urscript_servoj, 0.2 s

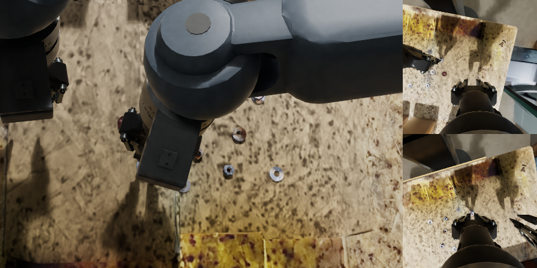R joints -152 -83 100 97 1 -18 -69, 338 85 29, 0 0 -100, 32 95 0, 13. L joints 132 40 -77 -108 15 -25 55, 399 233 42, 0 0 -100, -12 99 0, 32. Camera 148 199 700, 31 -26 -91, -9 -97 25
servoj([-2.6559, -1.4406, 1.7539, 1.6936, 0.0150, -0.3149, -1.1960]) # right
rq_move(222) # right
servoj([2.2975, 0.6900, -1.3422, -1.8794, 0.2602, -0.4329, 0.9625]) # left
rq_move(177) # left

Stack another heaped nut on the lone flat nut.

servoj([-2.5689, -1.3071, 1.6474, 1.7981, 0.0382, -0.2591, -1.1104]) # right
rq_move(255) # right
rq_move(176) # left
